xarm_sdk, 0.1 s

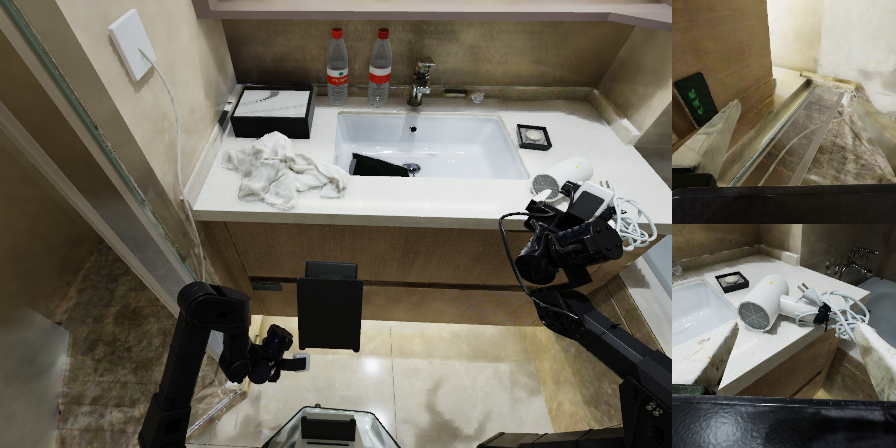R 359 -448 755, 74 -67 -9, -67 -74 0, 101. L 243 167 251, 52 -1 -85, -85 2 -52, 101. Camera -67 -26 1205, 64 4 -77, 4 -100 -1
right.set_servo_cartesian([358.6, -447.9, 755.0, -176.8, -85.0, -45.4])
right.set_gripper_position(850)
left.set_servo_cartesian([243.2, 166.5, 250.6, -148.6, 0.1, -91.4])
left.set_gripper_position(850)

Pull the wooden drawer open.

right.set_servo_cartesian([358.8, -447.7, 754.7, -177.2, -84.9, -45.0])
left.set_servo_cartesian([300.5, 169.1, 248.2, -140.6, 0.0, -90.4])
